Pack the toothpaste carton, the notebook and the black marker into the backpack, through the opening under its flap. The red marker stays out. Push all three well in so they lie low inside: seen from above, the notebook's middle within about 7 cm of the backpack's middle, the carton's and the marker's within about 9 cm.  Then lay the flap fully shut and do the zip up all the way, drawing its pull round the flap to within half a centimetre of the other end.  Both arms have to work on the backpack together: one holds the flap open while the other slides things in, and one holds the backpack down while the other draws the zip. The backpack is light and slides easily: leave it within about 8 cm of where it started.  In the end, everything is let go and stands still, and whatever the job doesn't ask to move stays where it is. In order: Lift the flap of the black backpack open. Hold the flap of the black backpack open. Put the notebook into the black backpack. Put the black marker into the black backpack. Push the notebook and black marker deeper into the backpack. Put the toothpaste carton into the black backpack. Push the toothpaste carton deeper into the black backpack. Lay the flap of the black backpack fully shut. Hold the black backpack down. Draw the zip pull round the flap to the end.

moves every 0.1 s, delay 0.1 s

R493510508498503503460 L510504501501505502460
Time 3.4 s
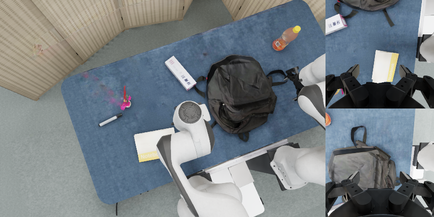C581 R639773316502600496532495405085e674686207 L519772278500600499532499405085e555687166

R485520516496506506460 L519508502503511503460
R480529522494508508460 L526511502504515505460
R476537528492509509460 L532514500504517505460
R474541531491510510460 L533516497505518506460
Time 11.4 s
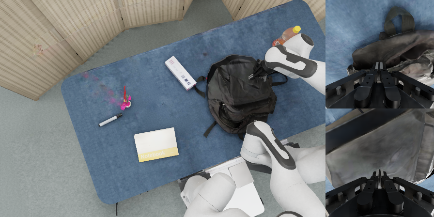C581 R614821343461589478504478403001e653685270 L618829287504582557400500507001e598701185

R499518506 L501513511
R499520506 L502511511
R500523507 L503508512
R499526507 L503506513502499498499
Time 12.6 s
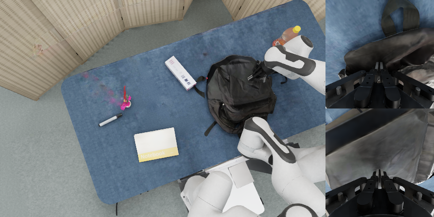C581 R614823343459589478504478403001e652686272 L617834292503582557400499506001e606708189

R499526506 L502482515
R500526506 L501480514
R500526506 L500478513502500500499
R500526504 L500477512502501500499
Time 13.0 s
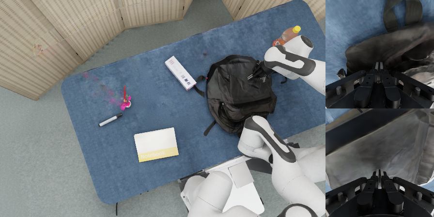C581 R614823344459589479504479402001e652686272 L617832294503581559400500505001e606708189

R500526504 L500474513505501500499
R500526503 L499473512506501500499
R500526503 L496473512507500500499
R500526503 L493474512507500501499
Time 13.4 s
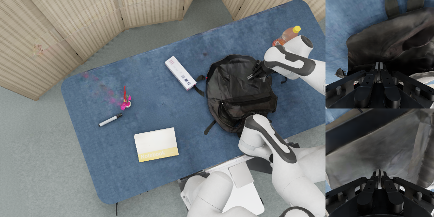C581 R614824344459589479504479402001e652686272 L617825298505578563400501505001e605707187

R500526503 L488475513506500501499
R500526503 L484476514505500502499
R500516503 L482476516503500502499
R500507503 L481477516
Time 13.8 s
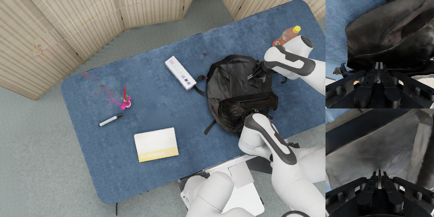C581 R614824344459589479504479402001e652686272 L615819303504575566400501505001e604706186

R500492503 L482480515
R500477503 L484483514
R500476503 L488490509
R501465503501500498540 L490492509
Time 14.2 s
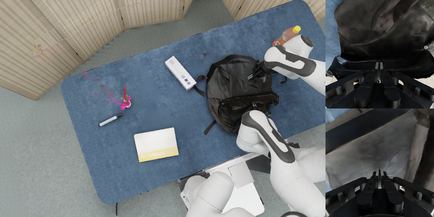C581 R614821344460589479505479402001e653685270 L611814308502573569400499504001e603705187

R503458501501500498540 L492492511497502499499
R505465500501500498540 L495492510497502498499
R509465493502500498540 L497491513497502498499
R512467487503500498531 L497491515497502498499
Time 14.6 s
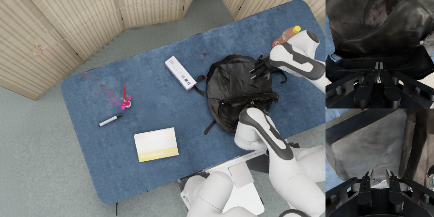C581 R613809344458589480505481402040e657682262 L608812311501572569400498504001e603704190

R518472477505500498519 L497491517496502497499
R521476472507500498507 L497492519496502497499
R518484475506500498500 L499493514496502497499
R518490476507500498500 L501496512496503497499
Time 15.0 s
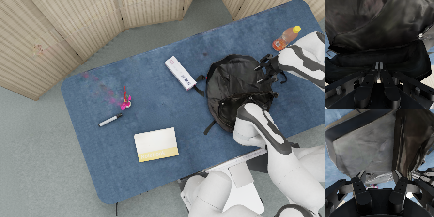C581 R617801338457589484506485401059e661679252 L605811317500572569400497503001e603703195

R517495480508500497500 L503498509497503497499
R516499483508500497500 L504499507497503497499
R515500486507500497500 L504499506497503497499e485486518
R514499489507499498500 L503498506497502498499
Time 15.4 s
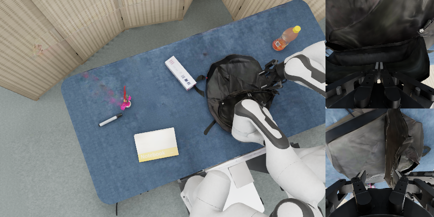C581 R620800332457589489505490401059e665678242 L605811319501573568400498504001e602703198

R511499494506499498500 L504497504497502498499
R509499498505499497500 L504496506498502497499
R507500502504499497500 L503497507498501497499
R506501504503499497500 L502497509498501497499
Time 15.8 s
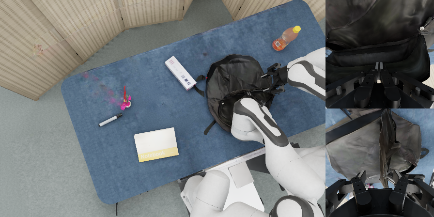C581 R622799329456589491505492400059e667678237 L605811321501573568400497505001e602703201

R505502505503499497500 L502497510498501497499
R505502505502499497500 L502496510498501497499
R505502505502499497500 L503496507498501497499
R505502505502499497500 L504495504498502496499
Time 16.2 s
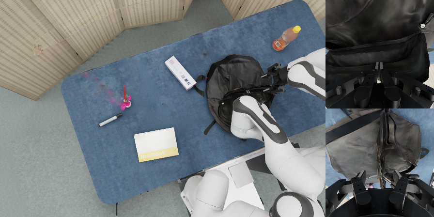C581 R622799329456589491505492400059e667678237 L604812323500573568400497504001e603703203

R505502505502499497500 L505495501498502496499
R505502505502499497500 L505495500498502496499
R504502504502500497500 L505495500498502497499
R503501503 L505495500498502497499
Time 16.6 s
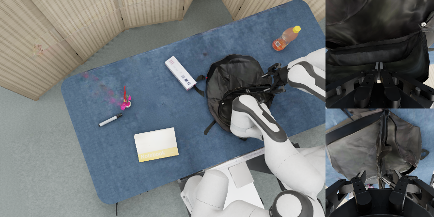C581 R622799330458590492506494400059e667678237 L604812324501573568400497504001e603703204

R502501502 L505495500498502497499
L505495500498501497499
L505495500498501497499
L504495500498501497499
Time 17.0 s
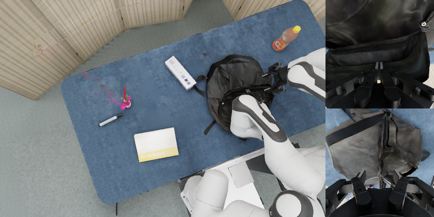C581 R623799330458591492506494400059e667678237 L604811324501573568400497505001e602703204

L503496500498501497499
L502496500498501497499
L502497500
L503497500
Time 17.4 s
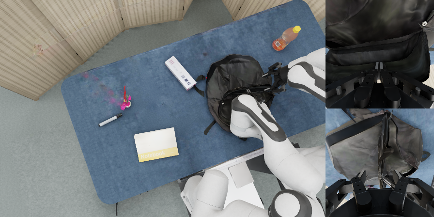C581 R623799330459591493506494400059e667678237 L604811324502574568400498505001e602702204

L503497499
L504497499
L504497499
L504497499
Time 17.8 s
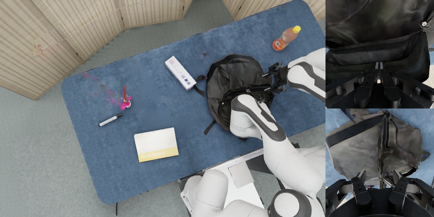C581 R623799330459591493505494400059e667678237 L604811324502574567400498506001e601701205

L504496499
L503496500
L503496500
L502497500
L501497500
L501498500
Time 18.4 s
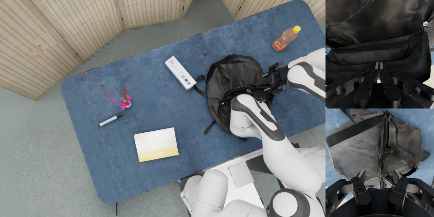C581 R623799330459591493505494400059e667678237 L605811324503574567400499506001e600701205

L501498500
L501498500
R495509499502500501500 L501498500
R492516497504500501500 L501498500
R491517497504500501500 L501498500
R488519496504499502500
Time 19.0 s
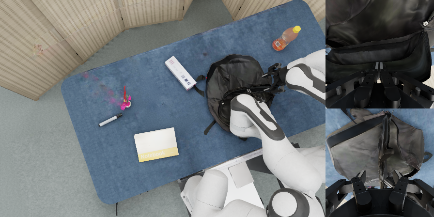C581 R623802330460592496504497400059e667678237 L605811324504574567400500506001e599700206

R488518497504499503500
R488517499503499503500
R490516500502499503500
R491515502
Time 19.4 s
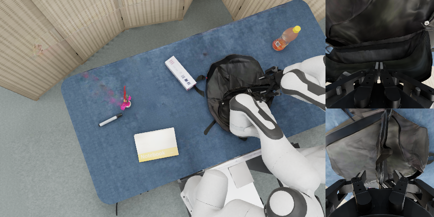C581 R620806328459591499504501400059e666678238 L605810324505575566400501507001e598699206

R491514503
R492513503
R492513503
R491513503
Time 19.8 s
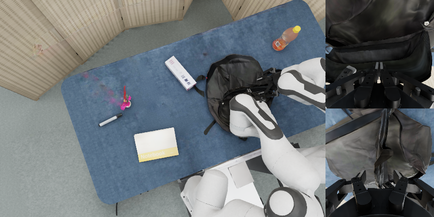C581 R619809328459591499504501400059e665678240 L605810324505575566400501506001e598699206

R492510503
R493508503
R494505504
R495504504
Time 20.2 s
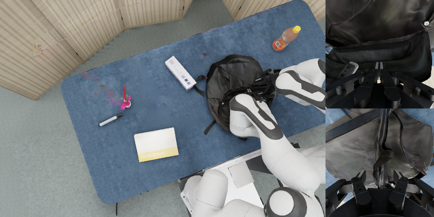C581 R618810328459591499504501400059e665678242 L605810324505575566400501506001e598699206

R495503504
R495503504500499502460
R495503504500499502460
R495503504500499502460
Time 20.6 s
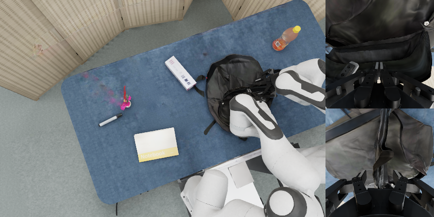C581 R618810328459591499504501400042e665678242 L605810324505575566400501506001e598699206

R495503504500499502460
R495503504500499502473
R495504501499499501484
R495504500499499501488 L498499502
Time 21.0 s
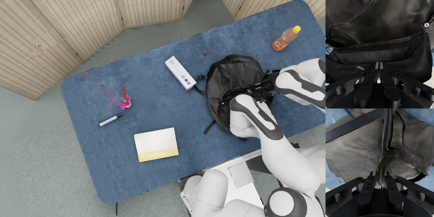C581 R618810329458591500504502400012e664678242 L605811323505575566400501506001e598699206

R495504500499499501488 L499499502
R496504500499499501488 L499499502
R496504500 L499499502
R496504500 L499499502
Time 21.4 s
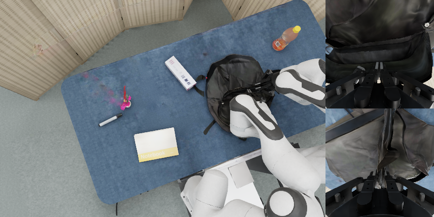C581 R618810329458591500504503400012e664678243 L605811323505575566400501506001e598699206

R496504500 L499499502
R496504500 L499499502
R496504500 L499499502
R496504500
R496504500
R496504499
R496504499
R496504499
R496504499
R496504499
R496505502495499499490 L496496488498500501499
R495506504491500499490 L492492474495499501499
R496507506488500498490 L483489464491496501499
R498508507486500497490 L477490454486494500499
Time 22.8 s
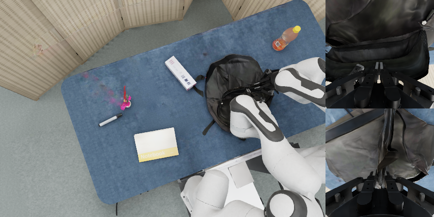C581 R616810330457590497505499400012e663679245 L602807323500573568400496504001e593695202

R500508508485500496490 L468496449480488498540
R502508508485501496490 L461505447475484496540
R503508508485501496490 L448517450471478496540e392457506
R503509508485501495490 L436525453468472497540e415472508
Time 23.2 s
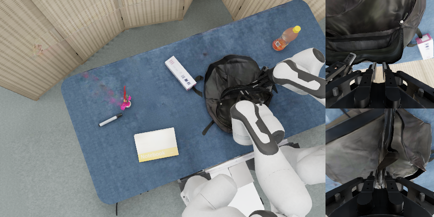C581 R615812332458590486505487401012e660679252 L591795316489577563401495488026e575685192

R504509508485501495490 L426527456466467499538e440483508
R504509508485501495490 L423525460468465500527
R504507506488500496490 L426521465471465501515
R505506503492500496490 L428517472474465502500
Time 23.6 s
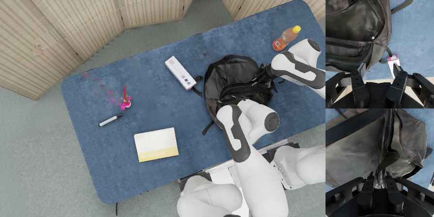C581 R615813335460588476504475403012e658681259 L567796307472590533412489455064e559680191

R506505501495500497490 L429516474475465503500
R506503500497500497490 L429517475475465502500
R506503499498500497490 L429523475475463501500
R506503499498500497490 L431529476474462500500
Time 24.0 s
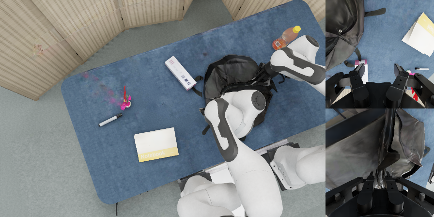C581 R614813335460588473504473404012e657682262 L543793301460592504434474430064e556680195

R506503499498500497490 L432535475474462499500
R506503499498500497490 L432538476474462498500
R506503499498500497490 L431540475473463499500
R506503499498500497490 L428541475473463500500
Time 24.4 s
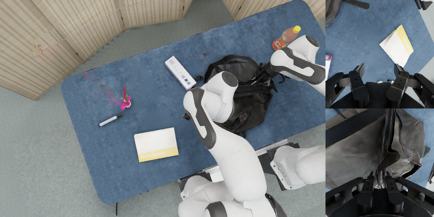C581 R614813335460588473504473404012e657682262 L521796293466590471465459416064e549679209

R506503499498500497490 L426542474472464501500
R506503499498500497490 L425543474472464501500
R506503499498500497490 L425544473472465500500
R506503499498500497490 L425545472471466500500
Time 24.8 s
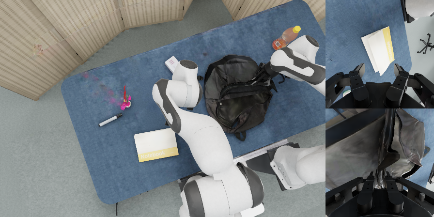C581 R614813335460588473504473404012e657682262 L499802286484581443497442419064e535683225

R506503499498500497490 L447539480477477500500
R506503499498500497490 L469533489483488500500
R506503499498500497490 L490526495488497501500
R506503499498500497490 L501517496491501501500
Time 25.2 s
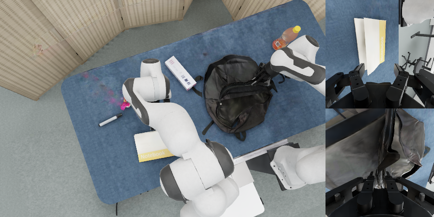C581 R614813335460588473504473404012e657682262 L485809282500572431513432428064e523690237

R506503499498500497490 L503513494492502502500
R506503499498500497490 L502512492492503501500
R506503499498500497490 L501513490492502501500
R506503499498500497490 L500514489492502501500
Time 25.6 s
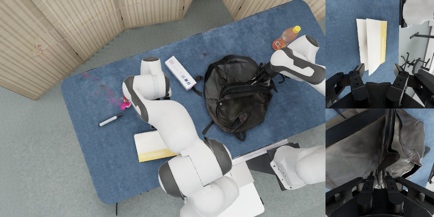C581 R614813335460588473504473404012e657682262 L486808283499572431513431428064e522691238

R506503499498500497490 L500514489492502501500
R506503499498500497490 L500514490492502501500
R506503499498500497490 L500514490492502501500
R506503499498500497490 L500515490493502501500
R506503499498500497490 L500515490493502501500
R506503499498500497490 L500515490493503501500
R506503499498500497490 L500515490493503501500
R506503499498500497490 L500515490493503501500
R506503499498500497490 L500515490493503501500
R506503499498500497490 L500515490493503501500
R506503499498500497490 L501515490493502500500
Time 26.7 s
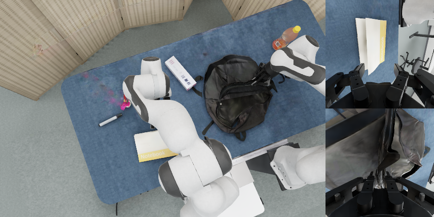C581 R614813335460588473504473404012e657682262 L485808283497571429513430430064e522691239

R506503499498500497490 L502514492494501500500
R506503499498500497490 L501511495496500500500
R506503499498500497490 L500505497
R506503499498500497490 L499501499
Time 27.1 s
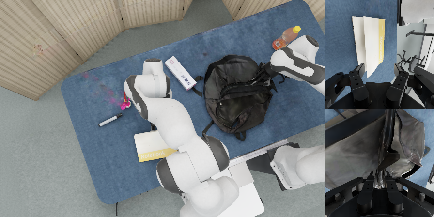C581 R614813335460588473504473404012e657682262 L486812281497568426513427433064e520693241

R506503499498500497490
R506503499498500497490
R506503499498500497490 L501508492500500500521
R506503499498500497490 L503517485500500500521
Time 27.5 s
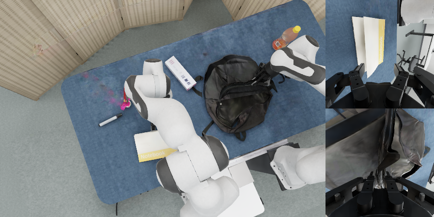C581 R614813335460588473504473404012e657682262 L486812281497568426513427433065e520693241

R506503499498500497490 L506526478500501500520
R506503499498500497490 L507532474500501500509
R506503499498500497490 L506532473
R506503499498500497490 L504530474
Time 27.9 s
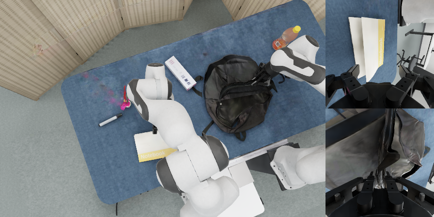C581 R614813335460588473504473404012e657682262 L489818275496566425512426434085e520693241

R506503499498500497490 L501522481
R506503499498500497490 L500519483
R506503499498500497490 L499516485
R506503499498500497490 L499514488
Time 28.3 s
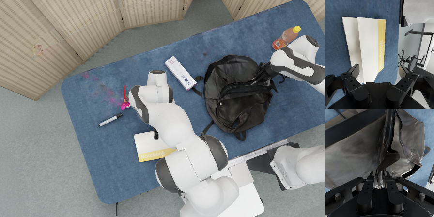C581 R614813335460588473504473404012e657682262 L490823270496566425512426434085e520693241

R506503499498500497490 L499514488
R506503499498500497490 L499513489
R506503499498500497490 L499513489
R506503499498500497490 L499513488
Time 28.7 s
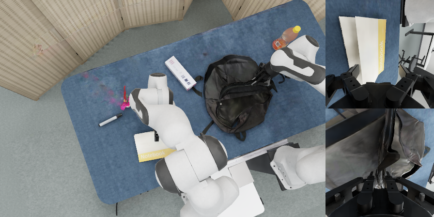C581 R614813335460588473504473404012e657682262 L490825268496566425512426434085e519693241

R506503499498500497490 L499511490
R506503499498500497490 L499511490
R506503499498500497490 L498511490
R506503499498500497490 L498510492
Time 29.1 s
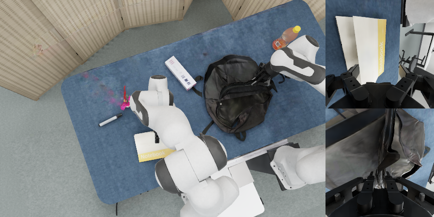C581 R614813335460588473504473404012e657682262 L490827266496566425512426434085e519693241

R506503499498500497490 L498509493
R506503499498500497490 L498507495
R506503499498500497490 L498506496
R506503499498500497490 L497506496502499500460
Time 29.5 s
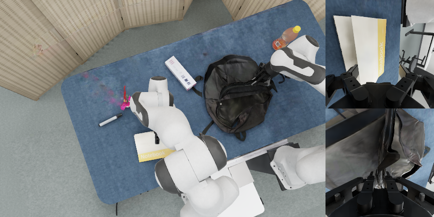C581 R614813335460588473504473404012e657682262 L491828265496566425512426434085e519693241

R506503499498500497490 L497506496502499500460
R506503499498500497490 L497506496502499500460
R506503499498500497490 L498506496502499500460
R506503499498500497490 L498506496502499500460
